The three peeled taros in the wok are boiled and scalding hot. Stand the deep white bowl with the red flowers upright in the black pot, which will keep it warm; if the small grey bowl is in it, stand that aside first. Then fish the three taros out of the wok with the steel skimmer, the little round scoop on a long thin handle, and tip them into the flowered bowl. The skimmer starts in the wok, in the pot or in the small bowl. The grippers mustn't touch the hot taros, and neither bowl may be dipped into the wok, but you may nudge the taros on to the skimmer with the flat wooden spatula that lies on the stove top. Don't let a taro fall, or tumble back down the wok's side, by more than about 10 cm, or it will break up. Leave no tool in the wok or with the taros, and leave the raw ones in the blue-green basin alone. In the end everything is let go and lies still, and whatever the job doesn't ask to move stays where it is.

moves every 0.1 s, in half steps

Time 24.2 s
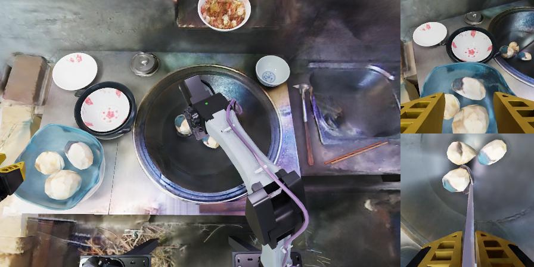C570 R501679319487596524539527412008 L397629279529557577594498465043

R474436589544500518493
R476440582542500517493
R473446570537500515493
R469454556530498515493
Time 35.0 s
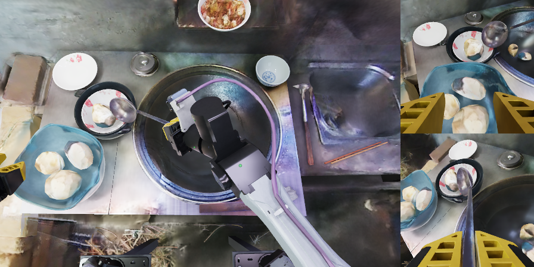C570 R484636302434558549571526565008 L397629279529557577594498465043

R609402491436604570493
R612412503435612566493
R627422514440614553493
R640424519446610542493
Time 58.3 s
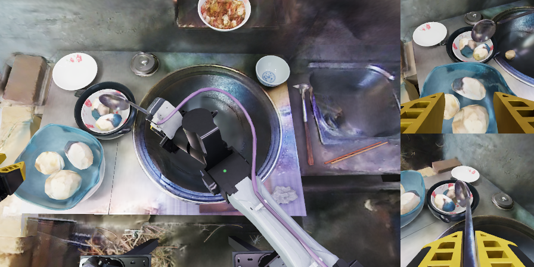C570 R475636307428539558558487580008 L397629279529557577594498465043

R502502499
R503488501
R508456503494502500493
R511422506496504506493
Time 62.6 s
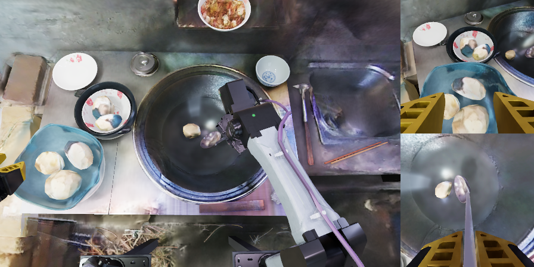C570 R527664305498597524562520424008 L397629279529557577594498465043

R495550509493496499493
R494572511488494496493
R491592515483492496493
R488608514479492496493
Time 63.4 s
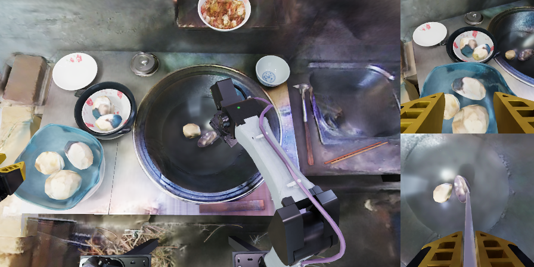C570 R523676313499598521564517425008 L397629279529557577594498465043

R452532535499494507493
R458532529499496509493
R461532525501496513493
R455530532504498516493
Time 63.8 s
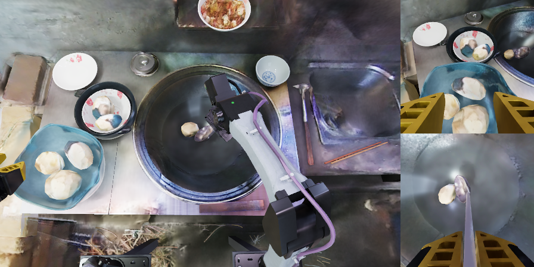C570 R520676316499597523565519426008 L397629279529557577594498465043

R446526538506496519493
R439522545509496522493
R430518551513496525493
R423514554516496528493
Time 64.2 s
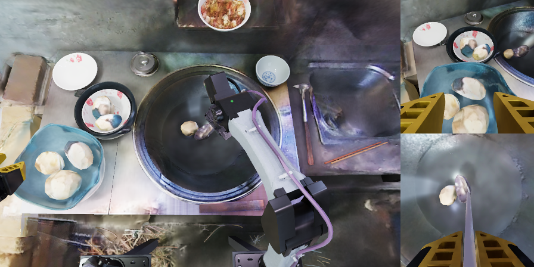C570 R520676318499597525564520426008 L397629279529557577594498465043

R416508559518494532493
R409504568521494535493
R403498573523494538493
R396492574526492541493
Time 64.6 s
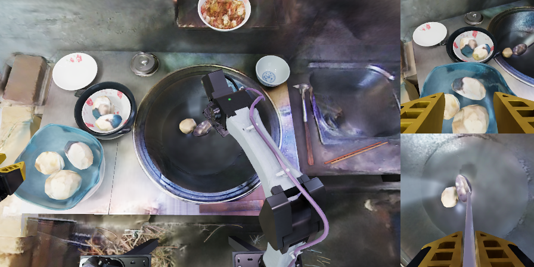C570 R518675321498596527563522426008 L397629279529557577594498465043

R396484572527492543493
R394478573527490545493
R395478570525488544493
R398482562521488541493
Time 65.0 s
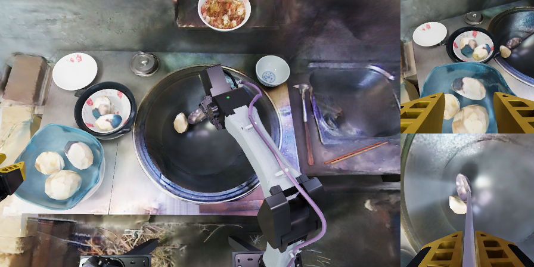C570 R512671328491592538560536429008 L397629279529557577594498465043

R410496544513486536493
R437516520503488523493
R444522521502490521493
R446522521502490521493
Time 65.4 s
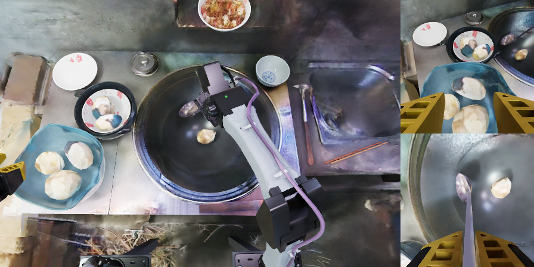C570 R510669330487591540560539430008 L397629279529557577594498465043

R446522521502490521493
R446522521502490521493
R446522521502490521493
R446522521502490521493
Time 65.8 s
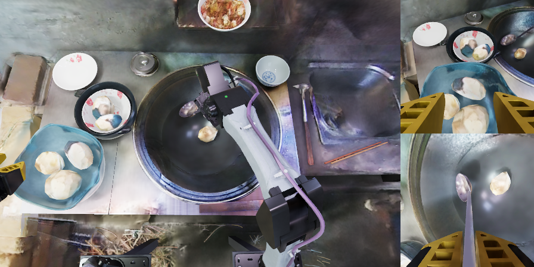C570 R510669330487591540560539430008 L397629279529557577594498465043

R446522521502490521493
R459518521506490526493
R470512521510490528493
R497510514520488537493
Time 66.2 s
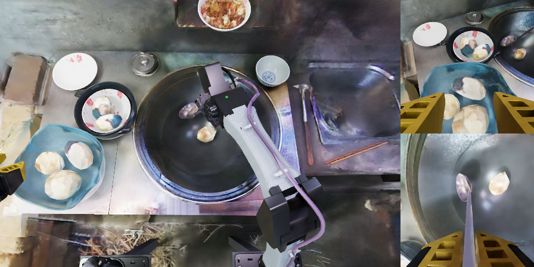C570 R510670329486591539559539430008 L397629279529557577594498465043

R522500512531488543493
R541486500545488551493
R557470496556488550493
R564466476561488546493
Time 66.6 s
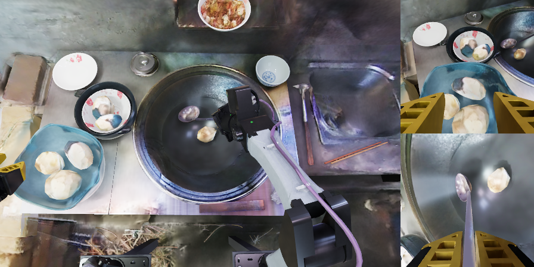C570 R521678322469583547549556433008 L397629279529557577594498465043

R565466460558488541493
R550468459550486531493
R534466468542486523493
R509462490534484514493
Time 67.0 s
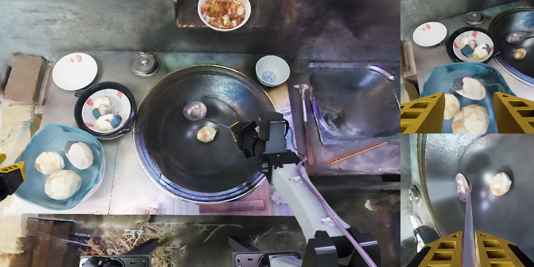C570 R531678314459569559539572442008 L397629279529557577594498465043

R496466500526484511493
R491472504520486507493
R493480499515488505493
R497486497512492504493
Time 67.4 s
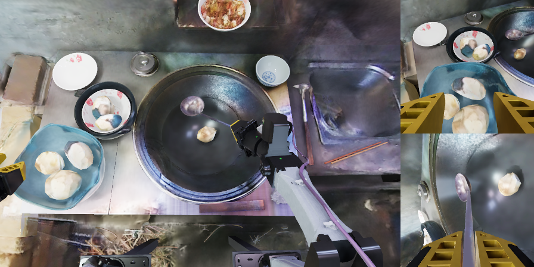C570 R531676315456565562539576448008 L397629279529557577594498465043

R498488494510492502493
R498488496510494502493
R499488498507496501493
R500492500
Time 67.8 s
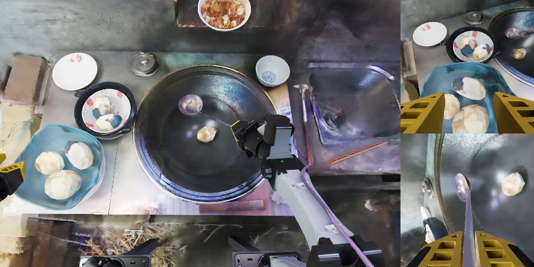C570 R531675315454562563539578452008 L397629279529557577594498465043

hold
hold
R501506497
R501504497
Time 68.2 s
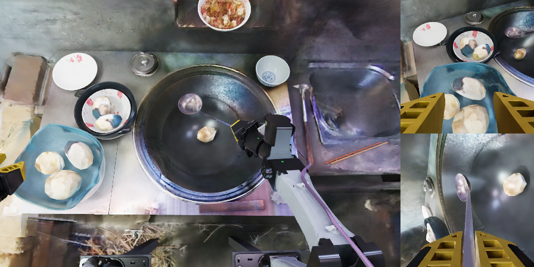C570 R530674315453561564539579453008 L397629279529557577594498465043

hold
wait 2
R502492488494504496493
R502482478488508492493
R505458450471516482493
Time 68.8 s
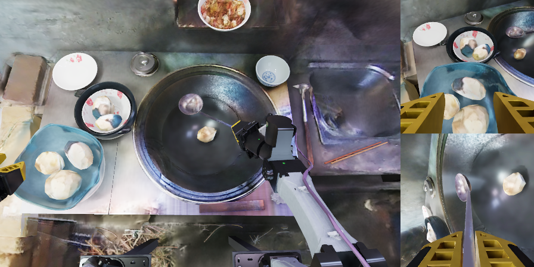C570 R531673314453561564539579453008 L397629279529557577594498465043

R509440429456526473493
R511424407445534467493
R518424388436542462493
R529446377426546457493
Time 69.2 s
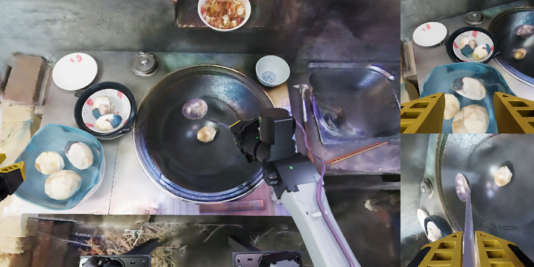C570 R528653304468575558543566438008 L397629279529557577594498465043

R537466372417548452493
R536506398420542453493
R534542431422538453493
R524586470429528456493
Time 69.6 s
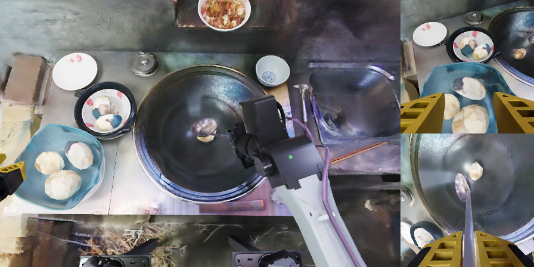C570 R527645296483589542540545420008 L397629279529557577594498465043

R516598498438520461493
R512580504454514467493
R512556504467510473493
R515532489477508477493
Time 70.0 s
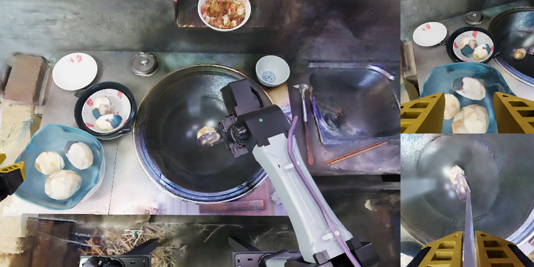C570 R525657301494597524538524411008 L397629279529557577594498465043

R518520482481506480493
R522520474481506480493
R522520474481506480493
R522522474481506480493
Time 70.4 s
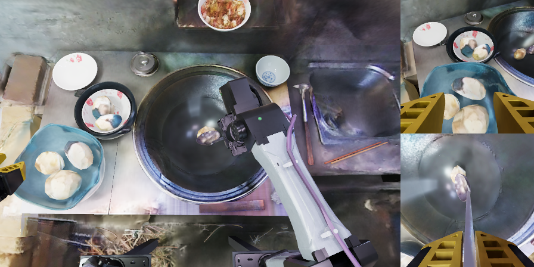C570 R525656301494597524538525411008 L397629279529557577594498465043

R522522474481506480493
R522522474482504482493
R519516473483504485493
R516508476486502488493
